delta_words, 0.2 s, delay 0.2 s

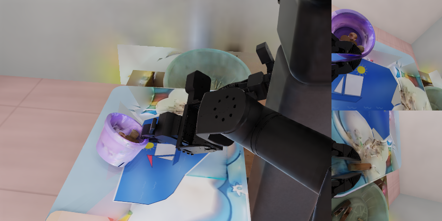R 176 567 867, -86 45 23, 25 0 97, 29. L -45 524 626, -57 60 57, 79 58 18, 7. Camera 587, 0 58 81, 100 0 0

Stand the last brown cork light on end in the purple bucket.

R left 1 up 9 close 21 L right 0 close 7
